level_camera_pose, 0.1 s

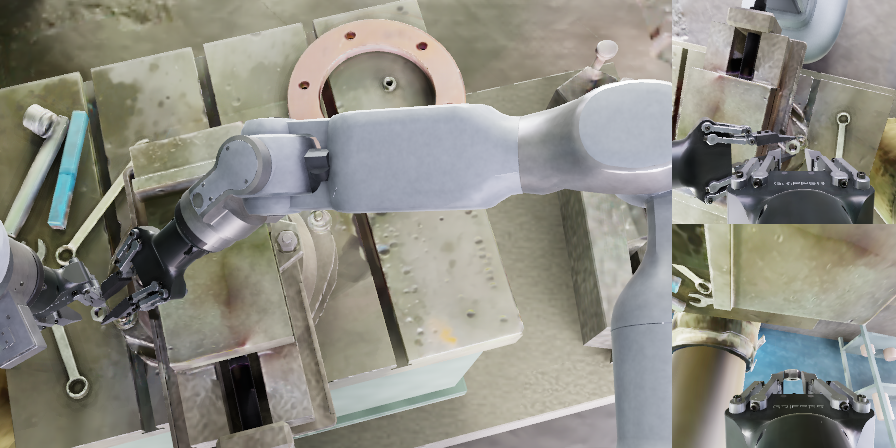R -268 997 242, -70 61 -37, 47 0 -88, 21. L -277 965 235, 15 99 8, -87 17 -46, 30. Camera 1199, 0 94 33, 100 0 0
R433749311430561463547500412021 L431741309515599508413517454030

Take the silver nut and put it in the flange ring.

R433749311430561463547500412000 L430741309515599508413517453031
